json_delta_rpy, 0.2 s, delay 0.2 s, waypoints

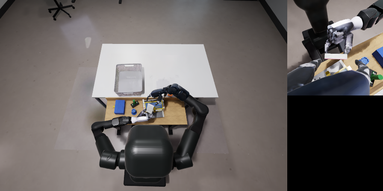R 392 -59 247, -66 29 -69, 45 89 -5, 71, tips -17 82 170, -18 167 178, -22 93 113, -40 97 114, -58 100 109. L 344 -35 154, 88 -48 -3, -47 -88 6, 52, tips -12 100 157, -12 175 164, 3 107 105, 22 112 108, 41 115 108. Camera 80 18 1116, 40 -1 -92, 0 -100 1

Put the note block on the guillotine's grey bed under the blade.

{"right": {"position": {"x": -11.1, "y": 5.2, "z": -13.9}, "rotation": {"roll": 0.4, "pitch": -0.4, "yaw": -1.0}, "grip": 0.99, "thumb": {"thumb_x": 0.0, "thumb_y": 0.1, "thumb_z": 0.0}, "index": {"index_x": -0.1, "index_y": -1.2, "index_z": 0.3}}, "left": {"position": {"x": 0.5, "y": -0.6, "z": 0.7}, "rotation": {"roll": 0.1, "pitch": -0.1, "yaw": -0.1}, "grip": 0.07, "thumb": {"thumb_x": 0.0, "thumb_y": -0.1, "thumb_z": 0.0}, "index": {"index_x": 0.0, "index_y": -0.2, "index_z": 0.0}}}
